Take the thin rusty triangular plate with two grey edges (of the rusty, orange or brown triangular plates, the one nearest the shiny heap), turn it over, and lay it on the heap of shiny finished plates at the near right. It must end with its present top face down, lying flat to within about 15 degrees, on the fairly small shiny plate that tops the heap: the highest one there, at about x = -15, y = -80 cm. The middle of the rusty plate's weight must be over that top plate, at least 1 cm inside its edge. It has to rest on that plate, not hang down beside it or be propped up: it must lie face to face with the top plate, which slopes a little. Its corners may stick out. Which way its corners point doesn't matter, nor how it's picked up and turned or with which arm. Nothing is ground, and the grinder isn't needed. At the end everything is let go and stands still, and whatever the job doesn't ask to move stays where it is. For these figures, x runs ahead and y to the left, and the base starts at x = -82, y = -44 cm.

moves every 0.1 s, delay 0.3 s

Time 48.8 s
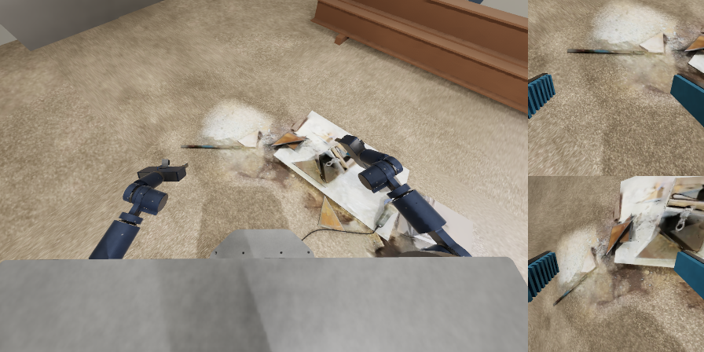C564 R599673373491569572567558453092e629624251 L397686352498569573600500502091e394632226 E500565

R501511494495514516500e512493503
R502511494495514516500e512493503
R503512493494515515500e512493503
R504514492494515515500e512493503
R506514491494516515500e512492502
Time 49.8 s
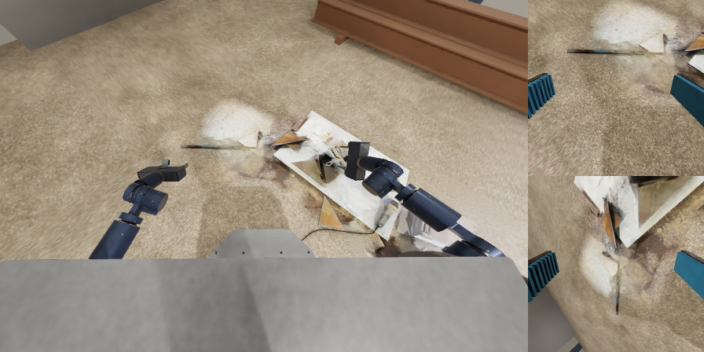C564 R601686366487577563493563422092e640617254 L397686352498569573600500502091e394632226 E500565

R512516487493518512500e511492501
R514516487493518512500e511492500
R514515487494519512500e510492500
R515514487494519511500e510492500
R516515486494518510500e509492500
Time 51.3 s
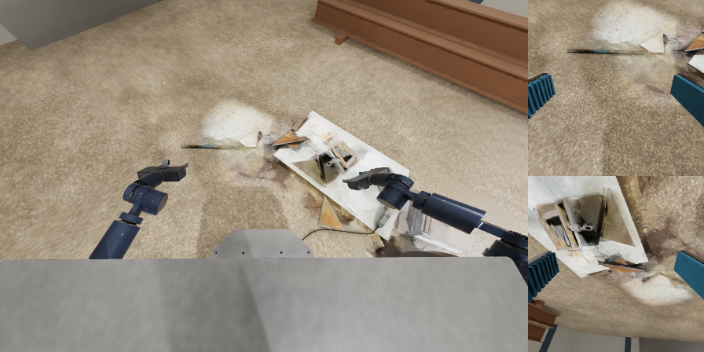C564 R622706346495589546407512466092e654606255 L397686352498569573600500502091e394632226 E500565

R513507490497512504500e504496499
R512505492497510503500e504496499
R510505493498509503500e503496500
R509504493499508502500e503497499
R507503494499506501500e502498499
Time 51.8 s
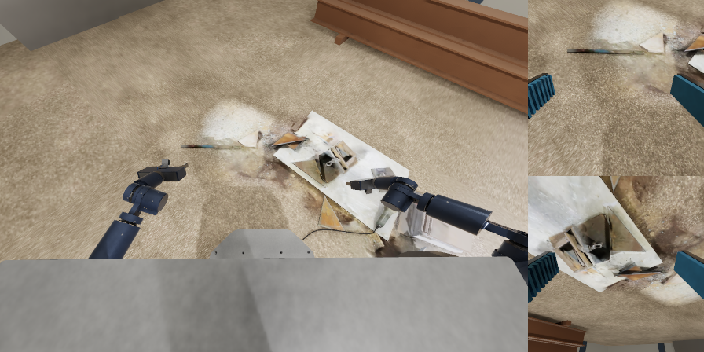C564 R628710342497591542401503487092e656604255 L397686352498569573600500502091e394632226 E500565

R505503496499504501500e501498500
R504502498499503501500e501499500
R503501498e500499500
hold
hold
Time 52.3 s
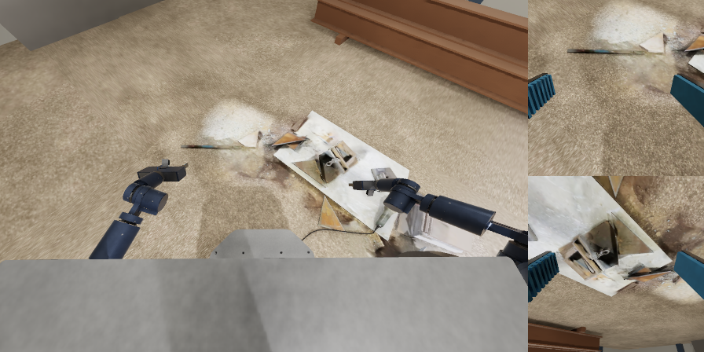C564 R631711339499592540400501496092e657603255 L397686352498569573600500502091e394632226 E500565

hold
hold
hold
hold
hold
hold
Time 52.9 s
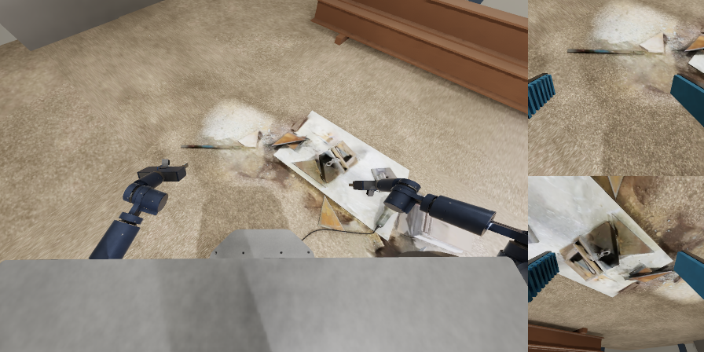C564 R631711339499592540400501496092e657603255 L397686352498569573600500502091e394632226 E500565

R500504501500500500491 L505504499499501498469
R500507502500500500491 L509507497498502497469
R501508501 L511509496498502497486
R499508501 L511509497498502497500
R499506501 L507505498
R499506501 L506505498498501498500
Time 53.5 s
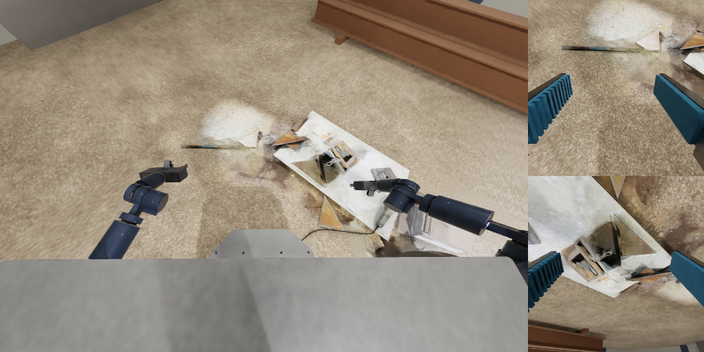C564 R633713340500592540400501497084e656604255 L400688351502570571600496501064e393632226 E500565

R499507501 L509508497498502497500
R499508501 L511509497498502496500
R499509501 L511509497498502496500
R500506501 L507506498
R500505501 L507506498498501498500
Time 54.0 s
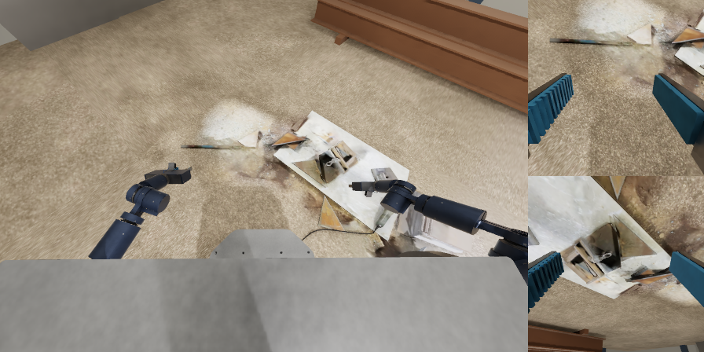C564 R632717340500592540400501497084e654605256 L405693349508573568600491498063e392632227 E500565

R500507501 L509508497498502497500
R499509502 L510508497498502497500
R499509502 L511508497498502497500
R499505501 L507505499498501498500
R499505501 L507506498498501498500
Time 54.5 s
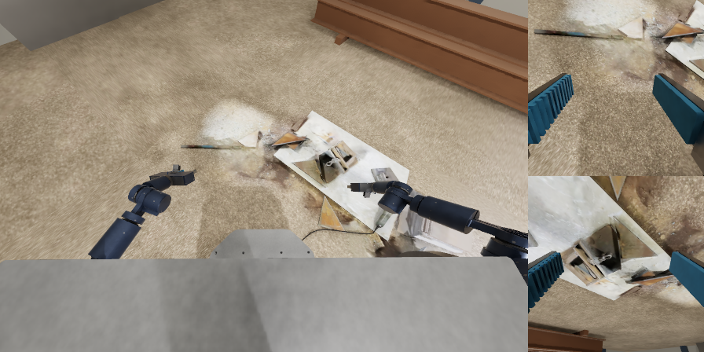C564 R633721341500592540400501497084e652607258 L410696348514574566599485495063e390631228 E500565

R500507501 L510508497498502497500
R499508501 L511509497498502496500
R499509501 L510508497498502496500
R499506501 L506505498
R499505501 L507505498499501498500
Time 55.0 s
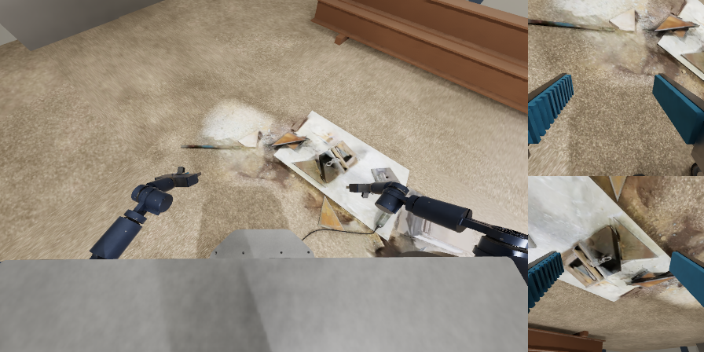C564 R633725341500592540400501497084e649609259 L415701347520576562598480493063e389631230 E500565

R500507502 L510508498498502497500
R500508502 L511509497498502497500
R499508501 L511508497498502497500
R499506501 L507505498498501498500
R499506501 L506505499499501498500
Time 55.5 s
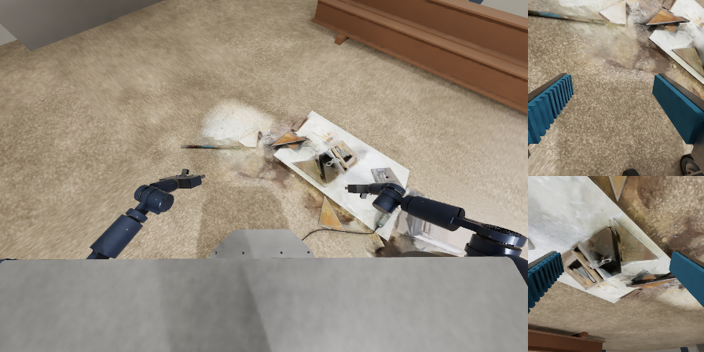C564 R633729342500592540400501497084e645610261 L419704346526576559596474491063e387631232 E500565

R499507501 L509507498498502497500
R499508501 L511509497497502496500
R500508501 L511509497498502496500
R499505501 L507505498
R499505502 L506505498499501498500
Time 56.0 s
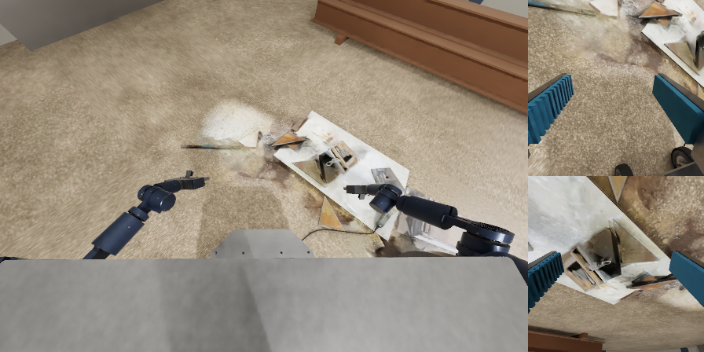C564 R632732342500592540400501497084e642612262 L424708344532577555594469489063e386630235 E500565

R499508502 L509507497498502497500
R499509501 L511508497497502496500
R499508501 L511508497498502496500
R499505502 L507505499
R499505502 L506506498498501498500
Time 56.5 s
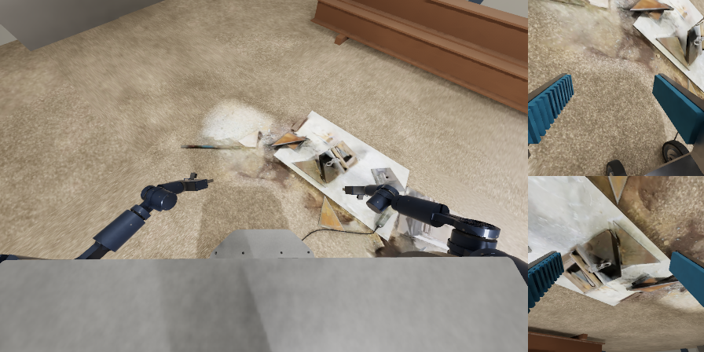C564 R633736343500592540400501497084e637613265 L429712343538577552592463487063e384629238 E500565

R499507501 L510507498498502497500
R499508502 L511508497498502497500
R498508502 L511508497498502497500
R498505502 L507505499
R500507501 L506507499498501498500
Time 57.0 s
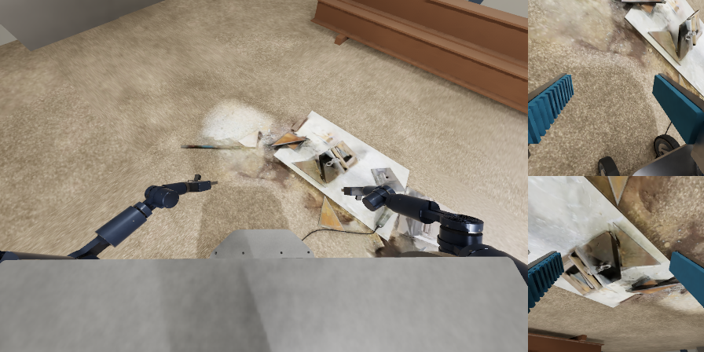C564 R633740343500592540400502496084e631615268 L434716341544576548589458485063e383629242 E500565

R500508501 L509508497498501497500
R500510502 L511510497498502496500
R500510502 L511510497498502496500
R500506501 L506506499
R500506501 L507506498498501498500
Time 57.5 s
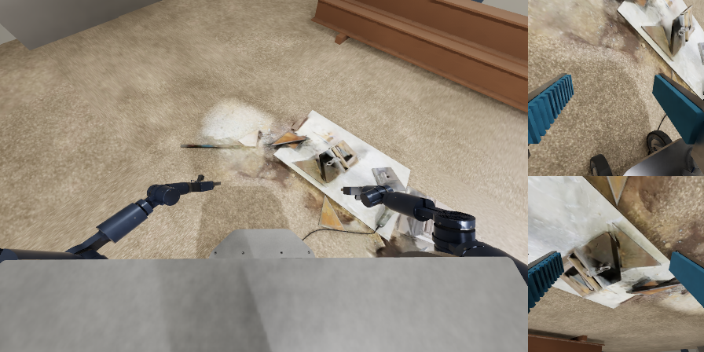C564 R628740344500592540400501498084e624614269 L435717342550575543586452483063e377628249 E500565

R500508501 L510508497498502497500
R500510501 L510510497498502496500
R500510501 L510510496497502496500
R500507501 L507506498
R500507501 L507507498499501498500
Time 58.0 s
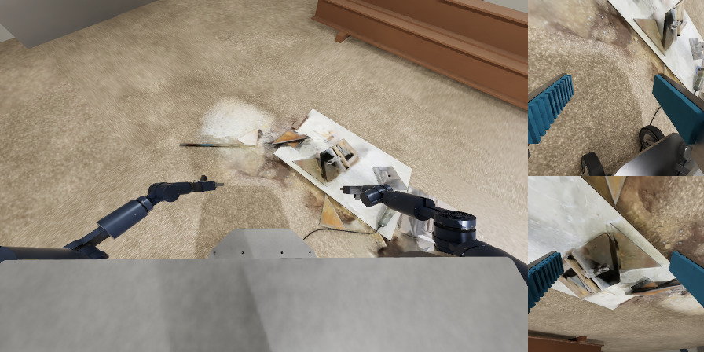C564 R630739348499592540400500497084e628613273 L443715342555573540583447483063e380626253 E500565

R499508501 L509509497498502497500
R500510501 L511510497498502497500
R500509501 L511509498498502497500
R500506501 L507507498498501498500
R499506501e505507499 L508505499498500497500e502508503
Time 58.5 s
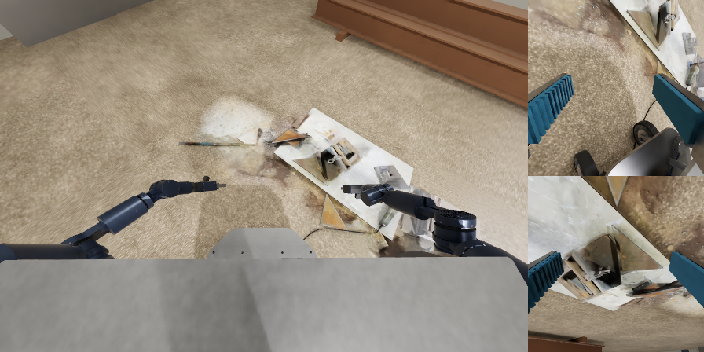C565 R631741344500592540400501498084e627616269 L446718338560572535580443482063e379627253 E500565

R499509502e510510498 L510508497498502496500e502512503
R502510502 L511510497498502496500
R501510501 L511509498498501497500
R499506501e505507499 L507505499
R500507501e507508498 L507507498498502498500
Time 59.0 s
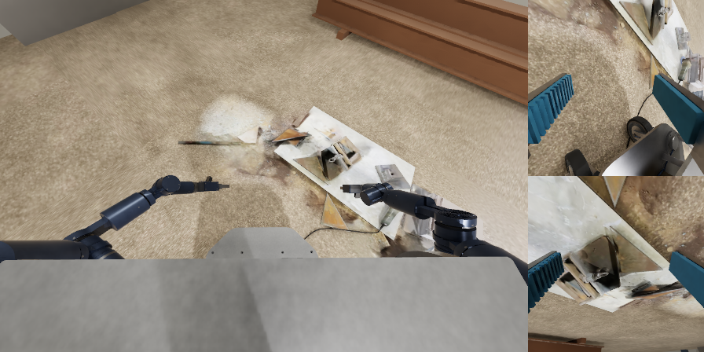C564 R629733345500592540400502498084e625608269 L449710337565570530576438481063e378619258 E500565

R500508501e507509498 L510508497498502496500
R501510501 L511510497498502496500
R499509502e497509501 L512508497497501496500
R499507501e495508500 L507506499
R499507501 L507506499499501498500
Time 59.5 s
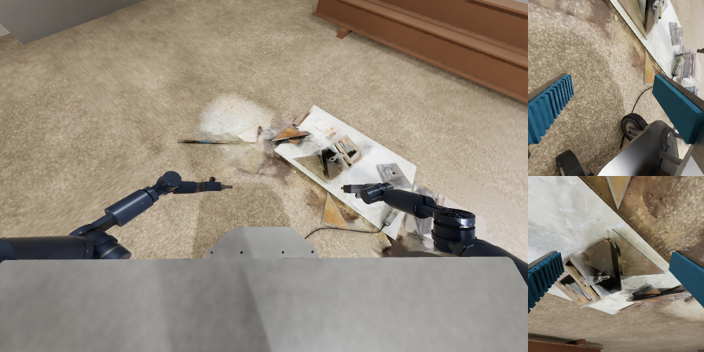C563 R634740351500592540400501498084e629615276 L458717340569568527572434481063e387625265 E500565

R500508501 L509508497498502497500
R500510501 L511510497497502496500
R500510501 L512509498498502496500
R500507501 L508505499
R500507501 L507506498498501498500
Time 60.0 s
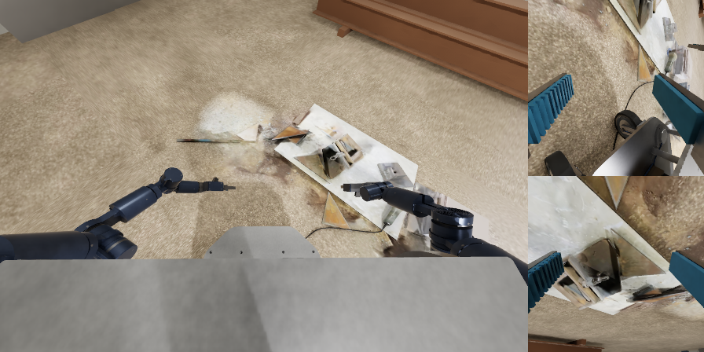C563 R630736348499591541400500497084e626611272 L460713333573564523568429482062e388621262 E500565

R500508501 L509508497498502497500
R500510501 L511509498498502497500
R500510501 L512509498498501497500
R500506501 L507506499
R500506501 L506506499498501498500
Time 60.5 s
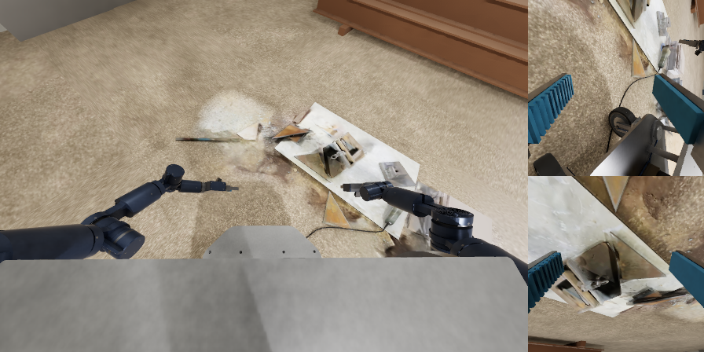C564 R627739347500591540400500498084e622614271 L462716334577562517564425481062e389622270 E500565

R500508501 L508508498498501497500
R500511501 L512509499498501496500
R501510501 L511510498498502497500
R501510502 L511509499498501497500
R501510502 L510510498498501497500
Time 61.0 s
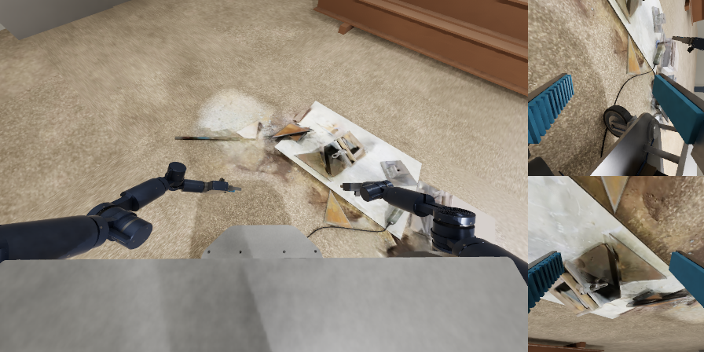C564 R628737350499592540400500499084e626613273 L468715333580558514560422483062e396619277 E500565

R501511501 L510511497498502497500
R502510501 L509510498499502497500
R501510502 L508510498499501498500
R501511501 L509511498498501498500
R500511501 L510512497498502497500
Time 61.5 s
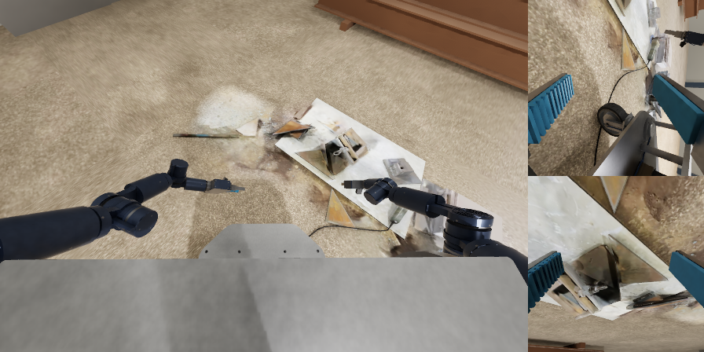C564 R626733353499591541400500498084e631612273 L471712333583554510555418483062e397616282 E500565

R501511501 L508511498
R501511502 L507511498499501498500
R500510502 L508510498499501497500
R501512501 L509513497498501497500
R501510501 L507511498
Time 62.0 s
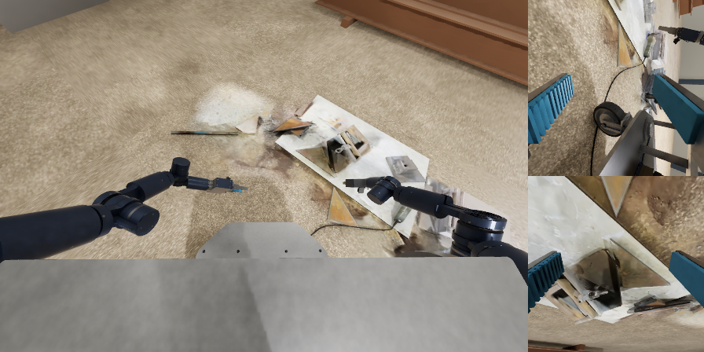C564 R630728355500592540400501498084e637608275 L477705335586551507552416484062e401613287 E500565

R500510502 L507510498499501499500
R500510502 L508511498499502498500
R500512501 L508513498
R501510501 L506510498499501498500
R500509501 L506509498
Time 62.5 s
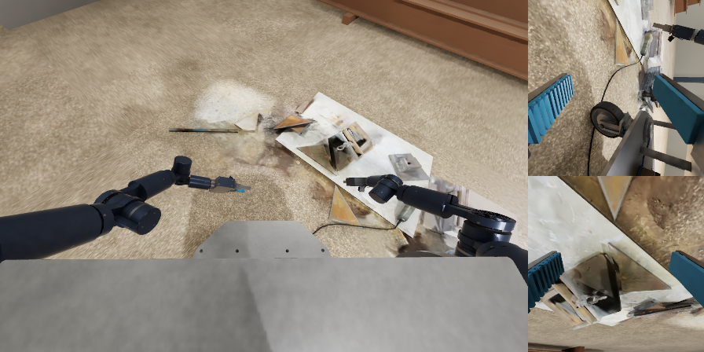C565 R626731349499592540400500498084e637613267 L479708327588548504548414485062e400618280 E500565

R500511502 L507512498499501498500
R500512502 L508513497
R501509501 L506510498
R500509501 L506509499499501499500
R500511502 L507511498498501498500
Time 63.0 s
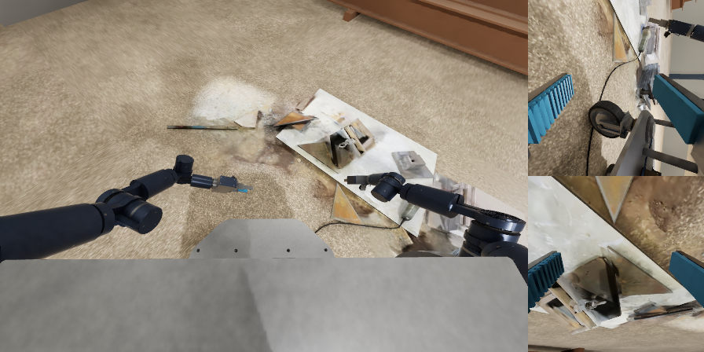C565 R629720350499592540400500498084e642603267 L485698326589546502546412486062e404610281 E500565

R501513502 L507514498
R501509501 L505510498
R500509501 L505509498499501499500
R499510502 L506511498
R500513502 L507514498500501498500
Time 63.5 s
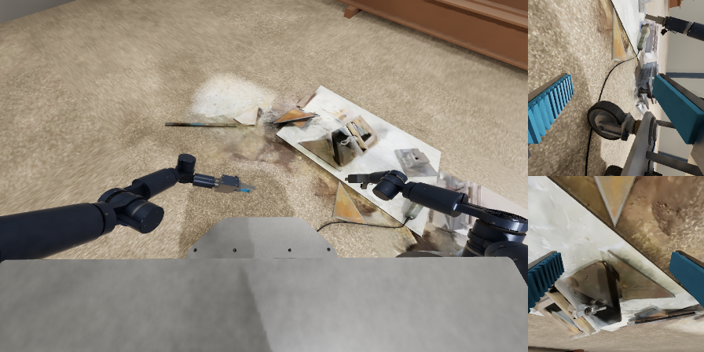C563 R630718356500592540400500498084e644604272 L489696332590544500544411487062e406611288 E500565

R500508501 L504509499
R501509501 L504510499499501499500
R500511502 L506510499
R500514502 L507514498
R499508501 L504509498499500499500
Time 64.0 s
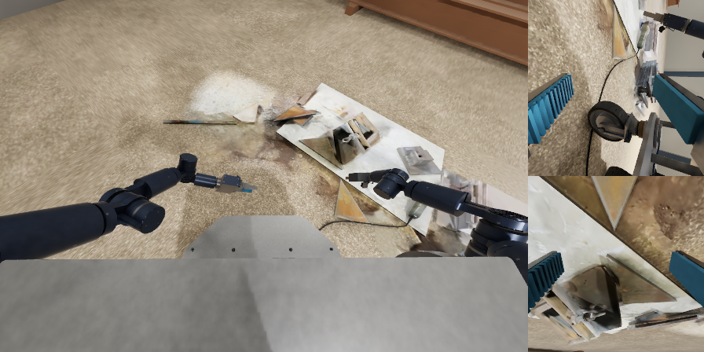C565 R625719351499592540400500497084e641606267 L487697324591542499541410487062e403614280 E500565

R500508501 L504508499
R500511502 L506511499500501499500
R500513502 L507513498499501499500
R500509501 L504509498
R500508501 L505509499500501499500
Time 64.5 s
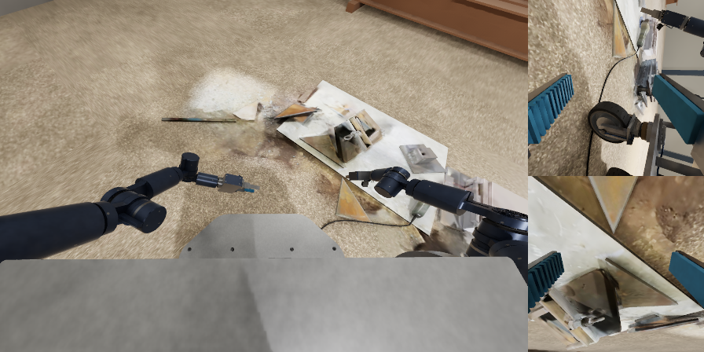C564 R635718355500592540400501497084e652606270 L500697326591541497540409488062e414614284 E500565

R500510501 L506511498
R501514502 L507514498499500499500
R500508501 L504508499
R500508501 L504509498500501499500
R500510502 L506511498500501498500
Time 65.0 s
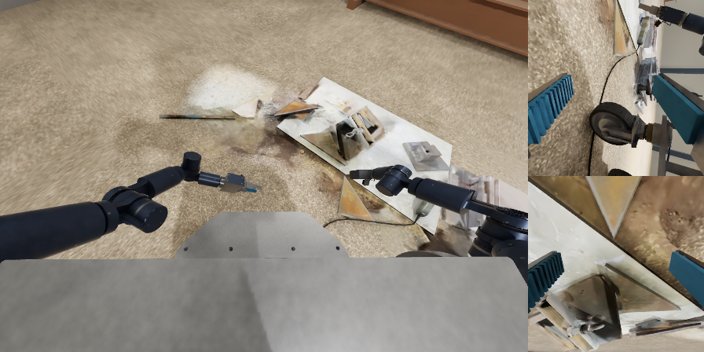C564 R625714355499592540400500497084e643603269 L493693324592539496538408489062e405612283 E500565

R500514502 L507514498
R500509501 L504509499
R500508501 L504508498499501499500
R500509501 L505510498
R501511501 L506512499
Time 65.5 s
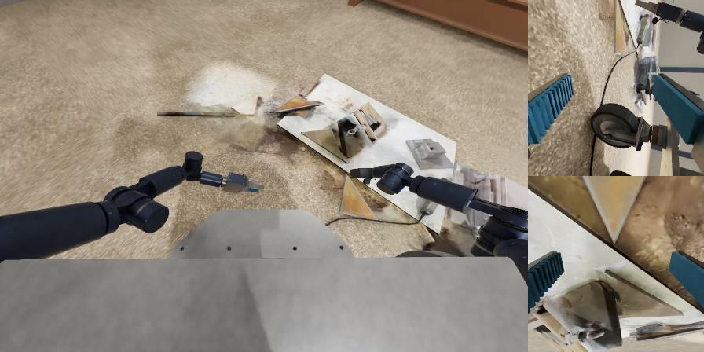C565 R633716353500592540400500498084e652606267 L504695322593537495537408488062e415616281 E500565

R500509502 L505509499499500499500
R500509502 L504509498
R500508501 L504509499
R500507501 L504507499499501499500
R500507501 L503507499
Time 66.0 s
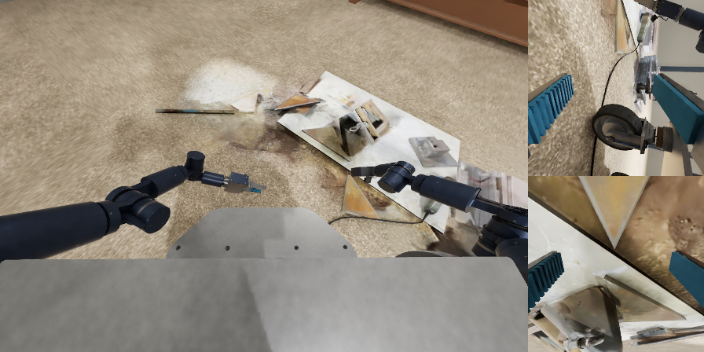C565 R627709356499592540400500497084e647599269 L500688323593536494535407490062e409610283 E500565

R500507501 L503507499
R500505500 L503505499e503508498
R500504500 L502505500
R500504500 L502504500
R500504501 L502504499
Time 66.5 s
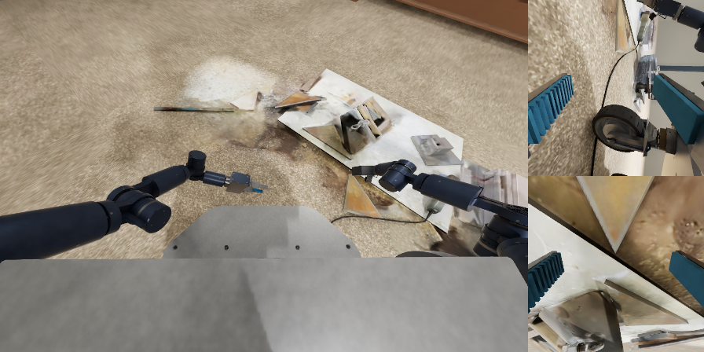C564 R629706351500592540400501499084e648598264 L502685319593535492534407490062e411609280 E500565

R499503501 L502503499
R500503500 L502504500
R500503500e503504500 L502504500499501499500e501506500
R500504501 L502504500
R501503501 L502502500
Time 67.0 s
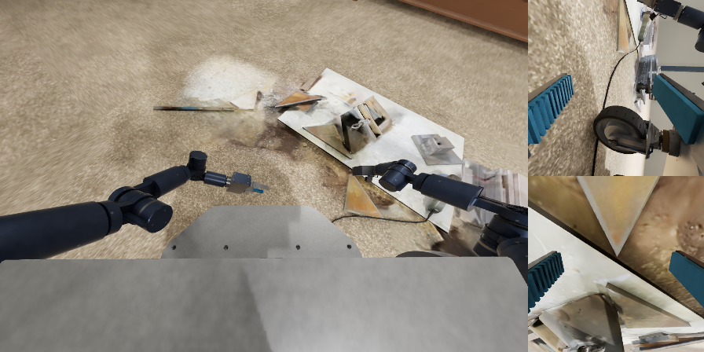C564 R629706351500592540400501499084e648597264 L504685318593535492534406490062e412609280 E500565

R500502500 L501502499
R500503500 L501503499
R500503500 L501503500
R499502501 L501503500
R500503500 L501503500
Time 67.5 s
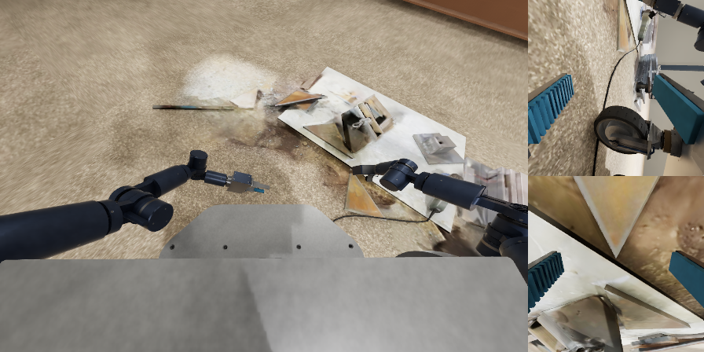C564 R629707355500592540400501498084e648599269 L504687321594534492534406491062e412611282 E500565

R500503500 L501502499500500499500
R500503500 L501503500
R500503501 L502504499
R500502500 L502502499
Re502505498
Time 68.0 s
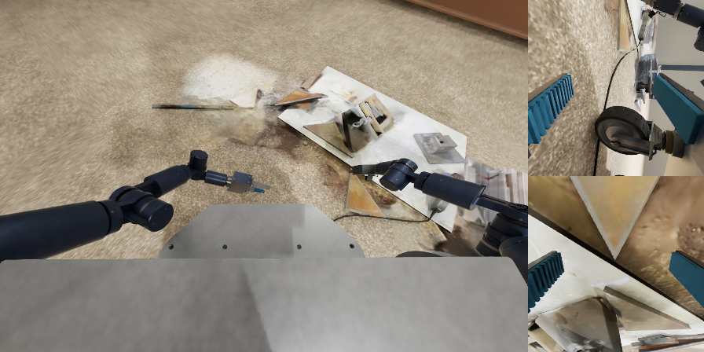C564 R629706357500592540400501498084e649598270 L505686322594534492533406491062e413610284 E500565

hold
hold
hold
hold
hold
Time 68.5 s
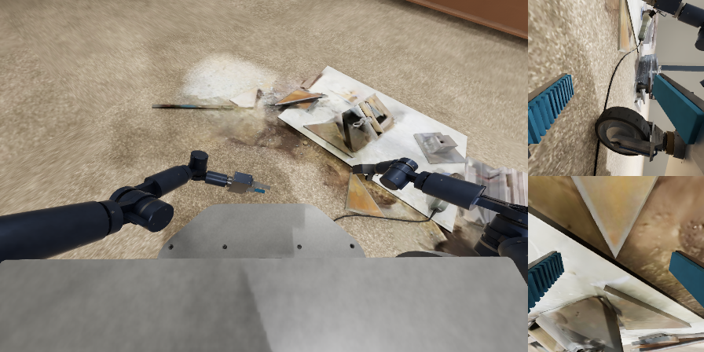C564 R629705358500591540400500498084e649598270 L505685322594534492533406491062e413610283 E500565

R500505502500500500474
R500509504500500500474
R499510504500500501490
R499509503
R500508502
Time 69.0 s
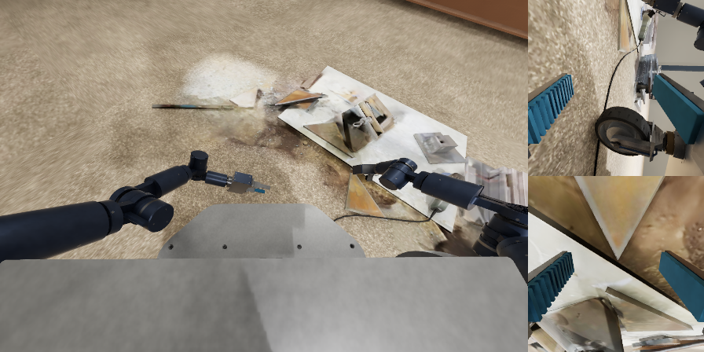C564 R629707358500592540400501498060e648599271 L505685322594534492533406491062e413610283 E500565

R499507502
R499507502
R500506502
R500505502
R500505502
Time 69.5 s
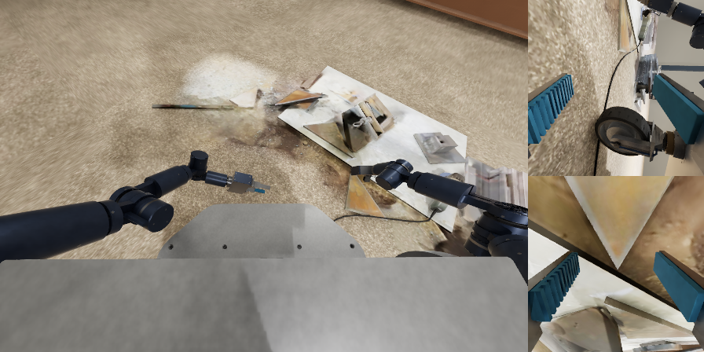C564 R629712359500592540400500498059e644601272 L505685322594534492533406491062e413610283 E500565

R499505502
R499504502
R500504501
R500503501
R499503501
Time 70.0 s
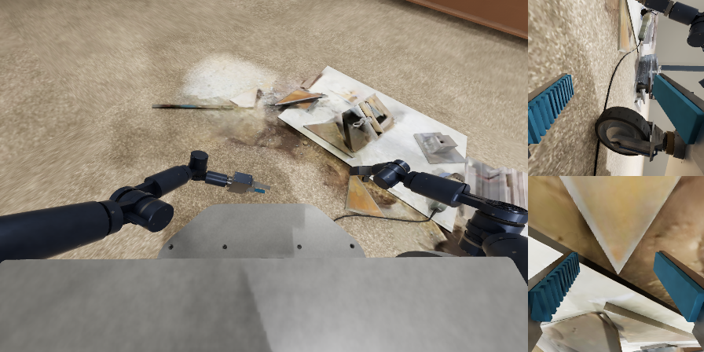C564 R629714360499592540400500498059e642602274 L505685322594534492533406491062e413610283 E500565

R499503501
R500503501
R500503501
R499503501
R499502501
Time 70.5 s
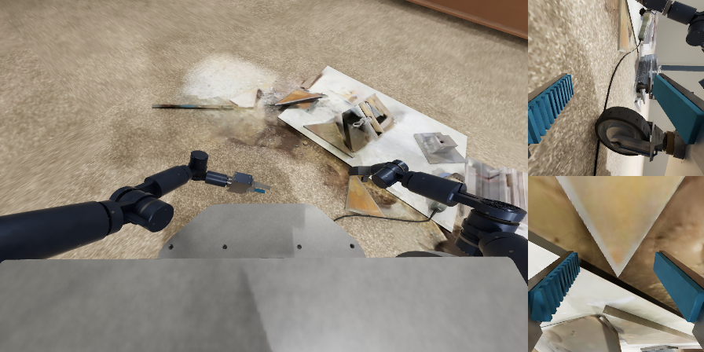C564 R630715360499592540400500498059e640602274 L505685322594534492533406491062e413610283 E500565

R500502500
R500503500
R500503501
R499503501
R500503501
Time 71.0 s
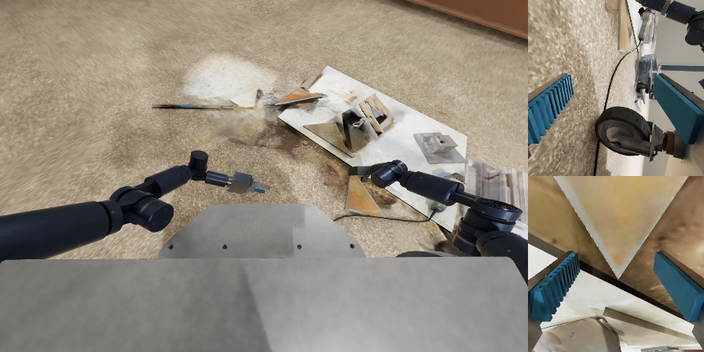C564 R630716361499592540400500498059e639603275 L505685322594534492533406491062e413610283 E500565

hold
hold
hold
hold
R499501499500500499490
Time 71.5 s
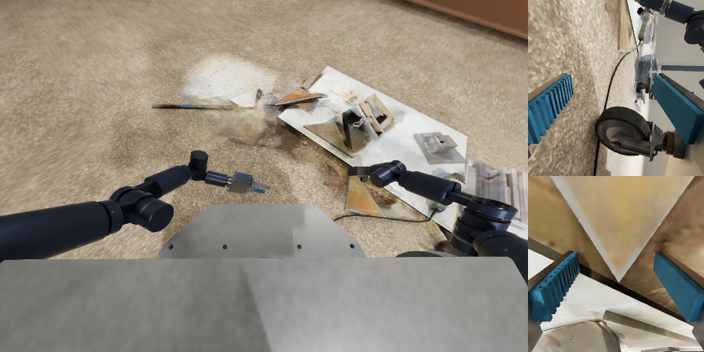C564 R630717361499592540400500498059e638603276 L505685322594534492533406491062e413610283 E500565

R499502498500500499490
R499502496
R500502495
R500502494
R500502493
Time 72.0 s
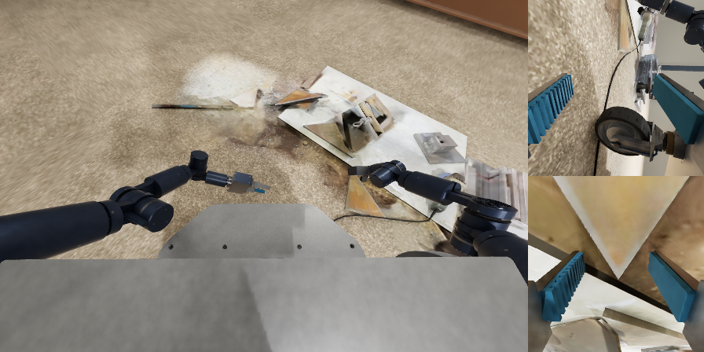C564 R629717361500591540400501498050e638603275 L505685322594534492533406491062e413610283 E500565

R500501492
R500501491
R500501488
R500501487499500500500
R501501486
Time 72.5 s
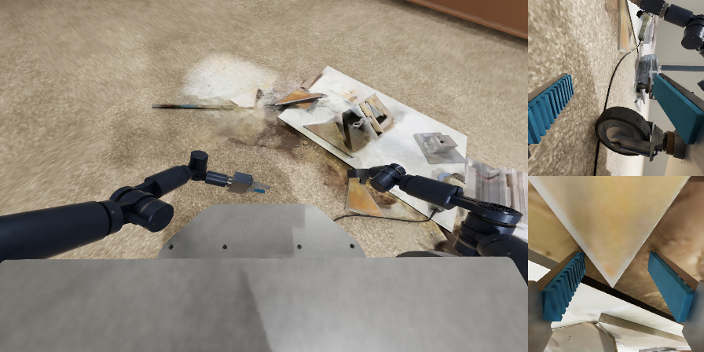C564 R628718358499591541400500498050e641604272 L505685322594534492533406491062e413610283 E500565

R501500486
R501501489
R501501488499500499500
R501501486
R501501486
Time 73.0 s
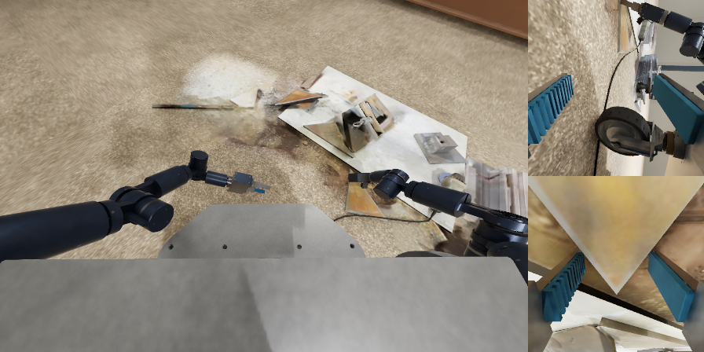C564 R628717352499591540400500497050e645604267 L505685322594534492533406491062e413610283 E500565

R501501486499500500500
R501501485
R500501486
R499502485499499500500
R498502485
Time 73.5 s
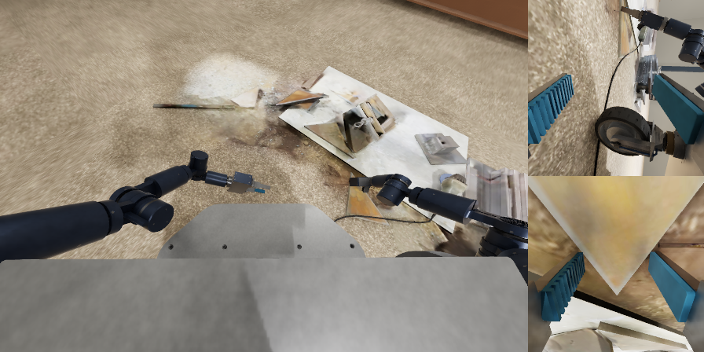C564 R628717345499592539400500497051e648604263 L505685322594534492533406491062e413610283 E500565

R500500500500500500500 B500500500
R500500500500500500500 B500500500
R497505496
R500502502
R500500501
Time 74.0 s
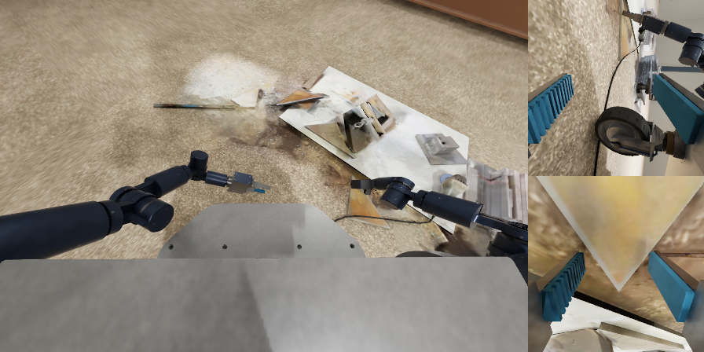C564 R629716343499592539400501497050e651603261 L505685322594534492533406491062e413610283 E500565

R498504506
R499500505
R495503512
R492502513
R495501506
